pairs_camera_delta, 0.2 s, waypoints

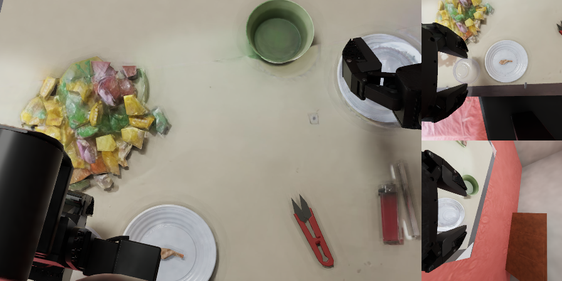R 225 -138 819, -14 -64 76, 99 -16 4, 82. L -177 149 849, -1 25 97, -22 95 -24, 72. Camera 887, 0 -24 -97

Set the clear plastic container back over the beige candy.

L: position x=+41 y=-11 z=-22 rotation rx=+0.7 ry=+0.4 rz=+0.1 grip=-41
